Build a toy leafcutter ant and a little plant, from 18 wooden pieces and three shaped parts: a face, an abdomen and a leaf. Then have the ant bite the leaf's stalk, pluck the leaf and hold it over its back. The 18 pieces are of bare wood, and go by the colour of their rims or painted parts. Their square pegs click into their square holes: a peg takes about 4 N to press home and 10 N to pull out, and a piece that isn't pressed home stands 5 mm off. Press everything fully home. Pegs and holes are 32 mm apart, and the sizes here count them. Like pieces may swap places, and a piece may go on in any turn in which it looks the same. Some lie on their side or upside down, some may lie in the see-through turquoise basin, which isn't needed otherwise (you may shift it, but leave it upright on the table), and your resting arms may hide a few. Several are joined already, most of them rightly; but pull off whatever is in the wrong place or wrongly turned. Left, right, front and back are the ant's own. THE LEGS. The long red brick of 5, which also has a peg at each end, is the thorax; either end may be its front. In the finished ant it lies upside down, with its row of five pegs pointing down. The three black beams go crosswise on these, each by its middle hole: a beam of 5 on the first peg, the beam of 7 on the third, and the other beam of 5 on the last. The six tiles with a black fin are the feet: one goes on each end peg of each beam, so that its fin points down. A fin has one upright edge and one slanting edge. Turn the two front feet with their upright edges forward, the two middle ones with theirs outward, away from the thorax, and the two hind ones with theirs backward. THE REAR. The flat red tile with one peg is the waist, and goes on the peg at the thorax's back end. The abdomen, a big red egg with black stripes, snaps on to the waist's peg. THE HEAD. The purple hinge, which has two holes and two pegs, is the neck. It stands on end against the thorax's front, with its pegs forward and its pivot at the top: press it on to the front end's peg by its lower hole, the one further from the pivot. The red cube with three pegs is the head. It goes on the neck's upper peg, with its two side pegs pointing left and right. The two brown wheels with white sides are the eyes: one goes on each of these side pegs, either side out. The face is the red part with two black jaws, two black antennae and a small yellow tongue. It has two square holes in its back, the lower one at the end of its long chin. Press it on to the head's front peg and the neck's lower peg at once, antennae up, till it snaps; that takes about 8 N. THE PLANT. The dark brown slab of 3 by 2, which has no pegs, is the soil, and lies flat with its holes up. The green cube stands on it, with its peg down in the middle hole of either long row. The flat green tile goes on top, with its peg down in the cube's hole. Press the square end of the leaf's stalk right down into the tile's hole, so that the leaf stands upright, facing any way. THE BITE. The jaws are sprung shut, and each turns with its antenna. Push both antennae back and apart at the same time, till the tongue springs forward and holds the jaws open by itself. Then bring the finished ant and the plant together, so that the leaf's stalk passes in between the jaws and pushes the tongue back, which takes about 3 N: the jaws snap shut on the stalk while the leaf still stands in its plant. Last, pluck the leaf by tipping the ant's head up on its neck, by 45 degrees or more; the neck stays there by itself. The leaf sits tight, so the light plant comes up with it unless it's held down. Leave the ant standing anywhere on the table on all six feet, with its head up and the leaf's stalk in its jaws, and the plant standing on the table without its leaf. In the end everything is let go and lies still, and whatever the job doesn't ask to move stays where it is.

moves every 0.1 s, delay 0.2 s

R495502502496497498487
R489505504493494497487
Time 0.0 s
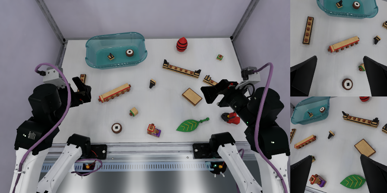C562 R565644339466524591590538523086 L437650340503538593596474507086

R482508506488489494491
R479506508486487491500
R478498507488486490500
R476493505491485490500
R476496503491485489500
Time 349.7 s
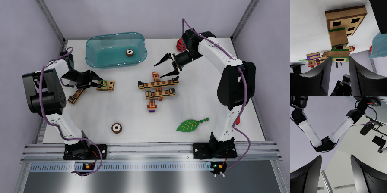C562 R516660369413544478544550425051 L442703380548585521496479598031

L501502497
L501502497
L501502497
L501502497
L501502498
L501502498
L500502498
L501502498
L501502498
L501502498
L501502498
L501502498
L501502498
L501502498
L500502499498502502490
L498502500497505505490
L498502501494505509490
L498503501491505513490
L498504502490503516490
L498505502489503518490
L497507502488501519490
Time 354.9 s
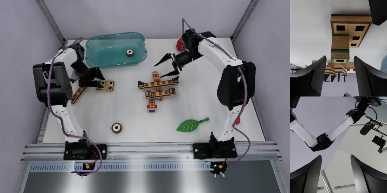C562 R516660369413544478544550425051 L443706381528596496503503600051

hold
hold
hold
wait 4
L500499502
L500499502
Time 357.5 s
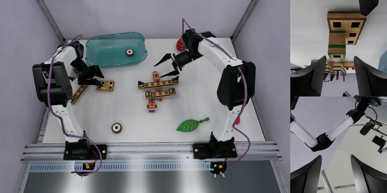C562 R516660369413544478544550425051 L441698384525597501504498600051

L485488486504509519492
L486501487504511521491
L487507490505511523500
L486509491505511523494
L483509495507511524500
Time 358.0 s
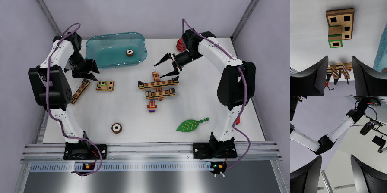C562 R516660369413544478544550425051 L438693382508600503513496599042

L481505498508510525493
L480502500509510525495
L479497502510510525494
L478495503511509526500
L477493504511508526494
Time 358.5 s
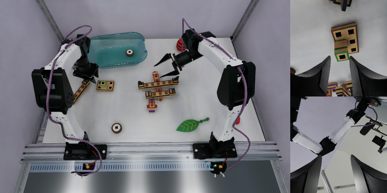C562 R516660369413544478544550425051 L434697381483598510527495596034

L478491504511508527495
L478488505511507527495
L478486504511507527500
L478485504511506527500
L477485504511505528500
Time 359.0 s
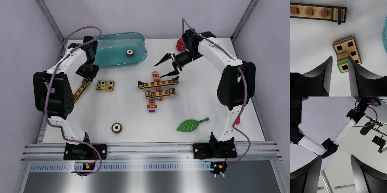C562 R516660369413544478544550425051 L430696383459589522539495592027

L477493505508503523500
L479500505506502517500
L480504505505501512500
L484507503503501510500
L485507503503500508500
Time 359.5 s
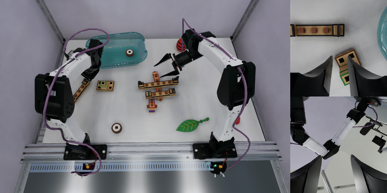C562 R516660369413544478544550425051 L425695384443577531545498589027

L485506502502500508500
L485508501502499507500
L484511500501499507500
L485511499500499507500
L486509498500499506500
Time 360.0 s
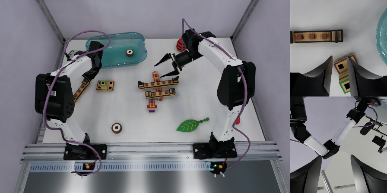C562 R516660369413544478544550425051 L424697386441574533546497589027

L488508497499499505500
L489507496499499505500
L489506496499498505500
L490506495499498505500
L490506495499498505500
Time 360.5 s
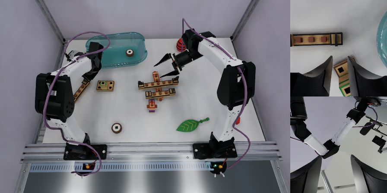C562 R516660369413544478544550425051 L423697387441573534547497588027

L490506495499498505500
L490506495499498504500
L490506495499499504500
L491506495499499504500
L491506495499498504500
L491506495499498504500
L491506495499498504500
L491506495499498504500
L491506495499498504500
L491506495499498504500
L491505495499499504500
L493503497499499503500
L496501499
L498499501
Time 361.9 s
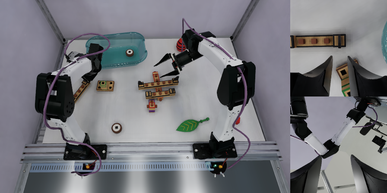C562 R516660369413544478544550425051 L421699385438572532546500589027

hold
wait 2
L495507504
L492513506
L490517507
L492516505
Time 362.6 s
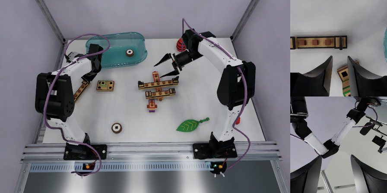C562 R516660369413544478544550425051 L420700386437571532545500589027

L495512506501500500500
L498509506
L498508505
L497509504
L496509503
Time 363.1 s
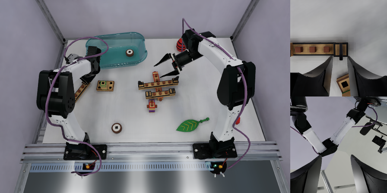C562 R516660369413544478544550425051 L417705388436571531545500590027

L497508503
L498508502
L499505502
L500504501
L501503500
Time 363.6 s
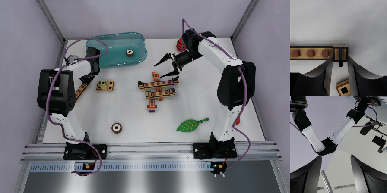C562 R516660369413544478544550425051 L415708389436570532544500590027

L502502500
L502502499
L502502499
L502502499
L502502499
L502502499
L502502500
L502502500
L502501500
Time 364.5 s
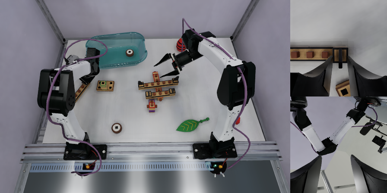C562 R516660369413544478544550425051 L415708389436570532544500590027

L502501500
L502501500
hold
hold
L502501500
L502501500
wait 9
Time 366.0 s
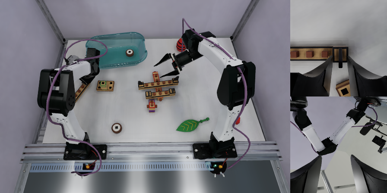C562 R516660369413544478544550425051 L415709388437571532545500589027

L500499501500500500474
L500499501500500500474
L500499501500500500483
hold
hold
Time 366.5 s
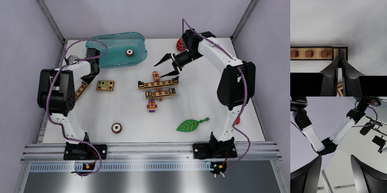C562 R516660369413544478544550425051 L415709389437571532545500589006

hold
R497486498503498497500 L500475502502499500496
R494473495506495495500 L500451504504499500496
R491461488512492492500 L500430505504499500495
R490458481516490489500 L500412508507499500495
R492476478510491490500 L500428504506499500495
R497488480508493491500 L499440497503499500495
